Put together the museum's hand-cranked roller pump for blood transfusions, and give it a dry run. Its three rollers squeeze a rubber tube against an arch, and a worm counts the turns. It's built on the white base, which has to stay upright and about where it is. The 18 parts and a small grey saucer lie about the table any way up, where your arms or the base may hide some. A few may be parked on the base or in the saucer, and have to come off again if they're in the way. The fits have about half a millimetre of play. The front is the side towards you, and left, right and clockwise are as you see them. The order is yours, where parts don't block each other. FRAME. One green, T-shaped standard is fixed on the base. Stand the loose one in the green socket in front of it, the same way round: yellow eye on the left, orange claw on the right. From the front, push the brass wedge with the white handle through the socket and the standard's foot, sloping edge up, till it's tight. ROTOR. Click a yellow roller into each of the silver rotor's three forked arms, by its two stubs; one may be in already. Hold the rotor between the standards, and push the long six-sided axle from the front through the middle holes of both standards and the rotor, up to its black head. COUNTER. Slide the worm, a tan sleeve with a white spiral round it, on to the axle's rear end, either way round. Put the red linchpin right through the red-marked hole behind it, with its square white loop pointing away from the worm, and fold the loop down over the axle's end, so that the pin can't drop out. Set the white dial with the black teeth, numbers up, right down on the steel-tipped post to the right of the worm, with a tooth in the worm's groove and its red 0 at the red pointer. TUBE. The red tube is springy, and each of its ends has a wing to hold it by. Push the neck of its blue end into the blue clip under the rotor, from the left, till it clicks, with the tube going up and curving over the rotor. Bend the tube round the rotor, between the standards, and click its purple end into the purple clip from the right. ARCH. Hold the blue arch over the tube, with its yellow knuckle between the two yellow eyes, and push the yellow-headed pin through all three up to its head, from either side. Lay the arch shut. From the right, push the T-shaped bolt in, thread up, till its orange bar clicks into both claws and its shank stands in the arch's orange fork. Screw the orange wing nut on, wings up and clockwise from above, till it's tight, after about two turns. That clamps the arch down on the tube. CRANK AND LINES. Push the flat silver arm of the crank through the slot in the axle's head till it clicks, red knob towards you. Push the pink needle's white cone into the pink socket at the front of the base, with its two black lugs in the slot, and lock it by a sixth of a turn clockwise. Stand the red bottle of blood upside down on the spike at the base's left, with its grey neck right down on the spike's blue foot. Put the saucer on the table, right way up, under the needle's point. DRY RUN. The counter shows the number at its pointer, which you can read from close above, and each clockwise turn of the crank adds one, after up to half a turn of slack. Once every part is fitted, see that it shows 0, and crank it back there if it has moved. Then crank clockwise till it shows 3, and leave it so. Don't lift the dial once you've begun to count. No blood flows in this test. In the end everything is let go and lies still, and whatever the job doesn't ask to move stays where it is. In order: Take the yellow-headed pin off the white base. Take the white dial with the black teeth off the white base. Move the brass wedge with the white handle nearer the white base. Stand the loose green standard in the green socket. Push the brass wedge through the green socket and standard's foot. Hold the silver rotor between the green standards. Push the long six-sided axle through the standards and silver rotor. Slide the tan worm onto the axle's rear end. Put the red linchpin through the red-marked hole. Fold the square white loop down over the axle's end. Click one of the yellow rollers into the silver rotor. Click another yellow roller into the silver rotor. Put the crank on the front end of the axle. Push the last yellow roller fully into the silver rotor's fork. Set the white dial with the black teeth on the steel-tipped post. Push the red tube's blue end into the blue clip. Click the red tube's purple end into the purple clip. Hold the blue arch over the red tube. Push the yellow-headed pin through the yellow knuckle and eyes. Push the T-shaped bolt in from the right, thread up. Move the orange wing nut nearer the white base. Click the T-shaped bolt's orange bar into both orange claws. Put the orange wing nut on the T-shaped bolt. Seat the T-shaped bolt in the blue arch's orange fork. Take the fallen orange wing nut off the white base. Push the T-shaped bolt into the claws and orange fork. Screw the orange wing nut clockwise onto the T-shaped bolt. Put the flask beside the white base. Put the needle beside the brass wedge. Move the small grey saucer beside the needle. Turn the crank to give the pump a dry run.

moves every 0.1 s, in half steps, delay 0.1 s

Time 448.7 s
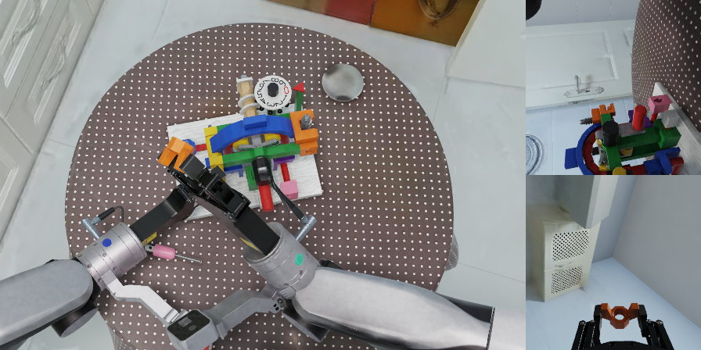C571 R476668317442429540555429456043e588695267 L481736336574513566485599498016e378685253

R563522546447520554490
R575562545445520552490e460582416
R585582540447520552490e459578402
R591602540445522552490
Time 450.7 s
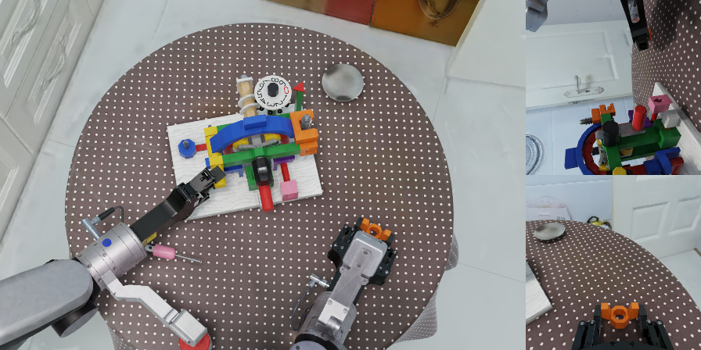C571 R538759322543541580588500453043e554723203 L481736336574513566485599498016e378685253

R500508500
hold
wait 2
R498504500
R498506500
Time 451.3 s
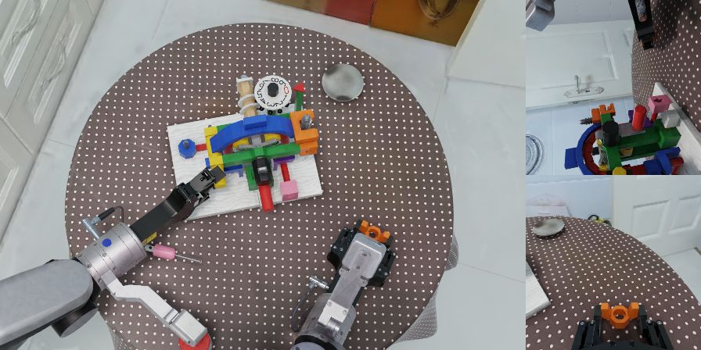C571 R538761321543541580588500453043e554723203 L481736336574513566485599498016e378685253

R498508500
R498510500
R500500500
R500500500500500500490
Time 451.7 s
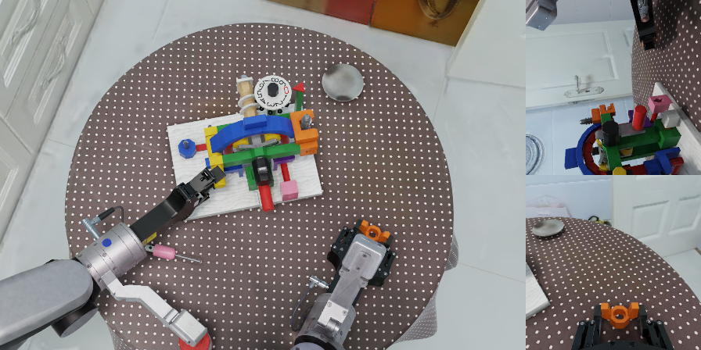C571 R538761322543540581588500453043e554723203 L481736336574513566485599498016e378685253

hold
hold
hold
R500502500500500500514
